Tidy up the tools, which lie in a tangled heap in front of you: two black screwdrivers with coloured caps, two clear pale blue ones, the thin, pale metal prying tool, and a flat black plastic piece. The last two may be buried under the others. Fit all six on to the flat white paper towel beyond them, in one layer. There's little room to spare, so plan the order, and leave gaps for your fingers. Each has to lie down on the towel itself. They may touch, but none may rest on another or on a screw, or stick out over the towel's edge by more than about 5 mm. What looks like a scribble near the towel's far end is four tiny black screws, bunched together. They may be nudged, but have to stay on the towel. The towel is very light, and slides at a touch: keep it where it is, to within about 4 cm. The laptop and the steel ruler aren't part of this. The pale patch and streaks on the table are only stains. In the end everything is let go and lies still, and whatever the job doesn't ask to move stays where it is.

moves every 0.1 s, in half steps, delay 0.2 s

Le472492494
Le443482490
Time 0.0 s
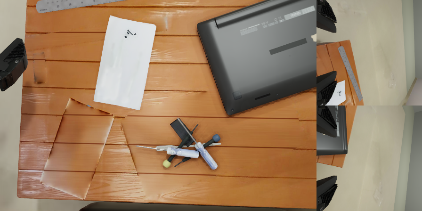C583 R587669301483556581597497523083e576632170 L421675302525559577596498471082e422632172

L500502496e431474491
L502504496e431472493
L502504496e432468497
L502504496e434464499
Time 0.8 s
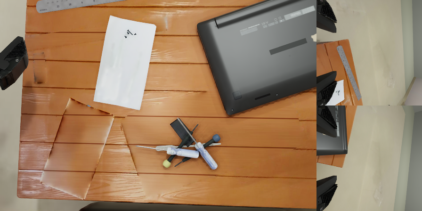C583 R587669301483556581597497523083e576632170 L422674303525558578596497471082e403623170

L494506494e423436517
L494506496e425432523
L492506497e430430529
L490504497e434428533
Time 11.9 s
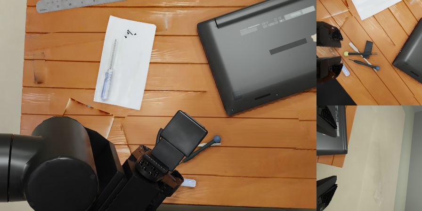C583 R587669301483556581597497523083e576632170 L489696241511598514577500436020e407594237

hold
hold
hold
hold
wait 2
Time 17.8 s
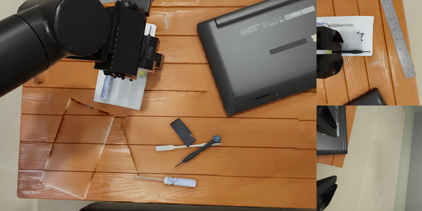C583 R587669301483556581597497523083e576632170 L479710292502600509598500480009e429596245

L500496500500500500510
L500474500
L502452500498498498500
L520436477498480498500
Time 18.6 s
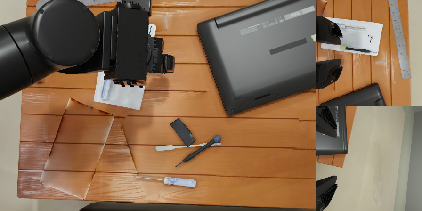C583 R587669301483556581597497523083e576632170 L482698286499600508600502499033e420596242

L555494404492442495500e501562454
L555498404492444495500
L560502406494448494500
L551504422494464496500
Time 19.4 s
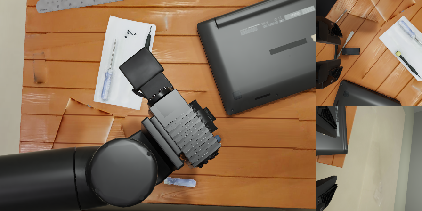C583 R587669301483556581597497523083e576632170 L500697253500600499580500561033e421614228

L504498504
hold
hold
hold
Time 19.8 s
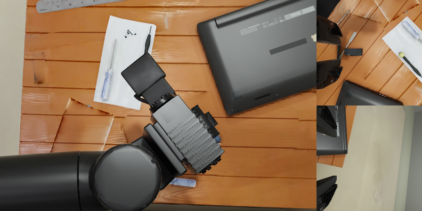C583 R587669301483556581597497523083e576632170 L500697254500600500580500560033e422613229

hold
L493522511
L483544519500502500500
L483564515
L488574505
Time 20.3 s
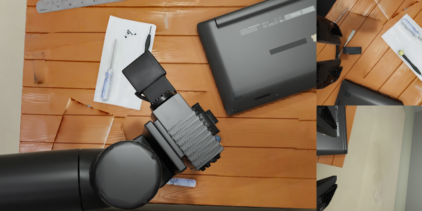C583 R587669301483556581597497523083e576632170 L500699255501600500580499560033e422613229

L496556496
L498534494e512502503
L500514498e506496506
L498504500
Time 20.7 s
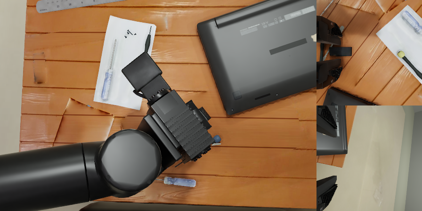C583 R587669301483556581597497523083e576632170 L498711257501600500580500560033e424615228

hold
hold
L500500500500500500467
L500502500500500500467
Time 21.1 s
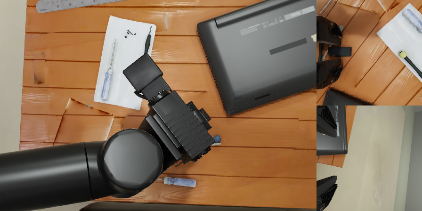C583 R587669301483556581597497523083e576632170 L498712257500600500580500559033e425615229

L500502500500500500475
L500502500500500500479
L500488500500500500479
L500476500500500500479
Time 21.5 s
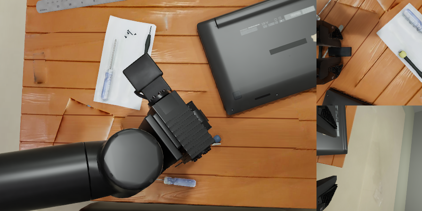C583 R587669301483556581597497523083e576632170 L498712257500600500580500560022e424614229

L492448507500508502490
L485428513500514502490
L464450537504536500490
L445482552506558500490e456436537
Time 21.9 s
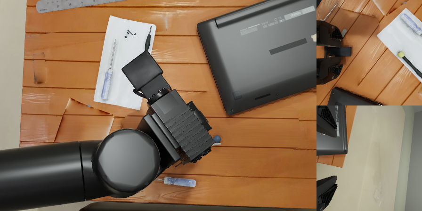C583 R587669301483556581597497523083e576632170 L497705256499600499582501557022e422612230

L428500559506566504490e463432539
L430500559506568504490
L432504557506566504490
L430508557506562504490
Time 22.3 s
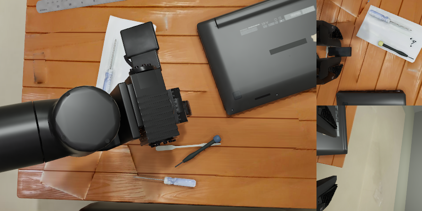C583 R587669301483556581597497523083e576632170 L488702265501600502598499519022e415601237

L443512546506540502490
L454516535504520502490
L477512514500510502490
L488504507
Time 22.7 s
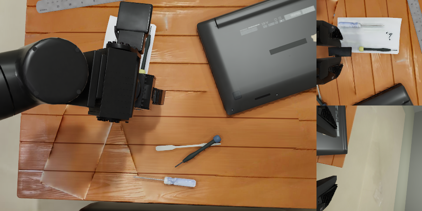C583 R587669301483556581597497523083e576632170 L477704275502600506599499483022e413593241

hold
hold
hold
hold
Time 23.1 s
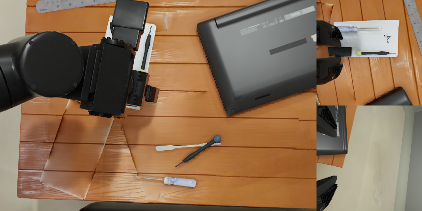C583 R587669301483556581597497523083e576632170 L475705276501600506598500480022e414593242

L500518500
L500534500
L500536496
L500530494
L500516498
L500508498
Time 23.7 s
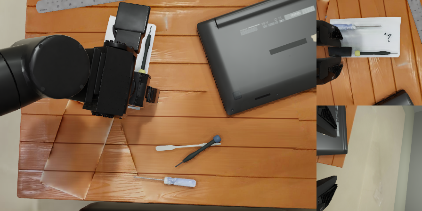C583 R587669301483556581597497523083e576632170 L475710276501600506598500480022e416594242

hold
hold
hold
hold
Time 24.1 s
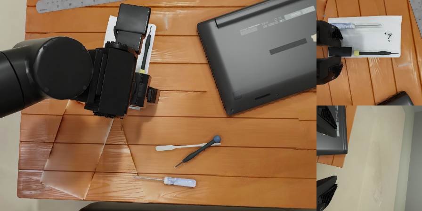C583 R587669301483556581597497523083e576632170 L475711276501600506598500480022e417595242

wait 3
L500500500500498500514
L500500500500498500507
L500498498500500500505
L500496500
L498474500
L498454500
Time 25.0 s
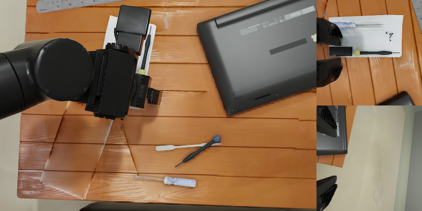C583 R587669301483556581597497523083e576632170 L475711276501600506598500480029e417595242

L523438482502516498500
L545432461502532498500
L566450443502548498500
L570468439502554498500
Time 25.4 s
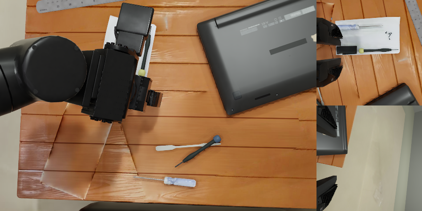C583 R587669301483556581597497523083e576632170 L477702273501600506596500474029e414592242

L573482431502558500500
L571486431502560500500
L573492431502556498500e555510512
L572496433502552498500e559516508
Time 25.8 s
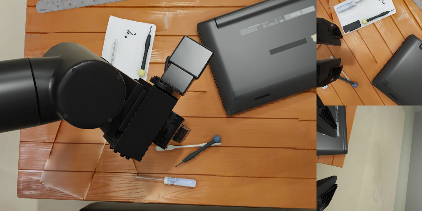C583 R587669301483556581597497523083e576632170 L491696260505600506580500440029e420589246

L560502442500536498500
L547504455498524500500
L518504477500512500500
L505502492
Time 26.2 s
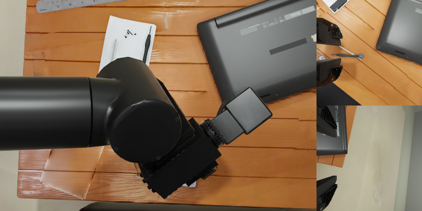C583 R587669301483556581597497523083e576632170 L504696249507600505558500419029e430591248

hold
hold
hold
hold
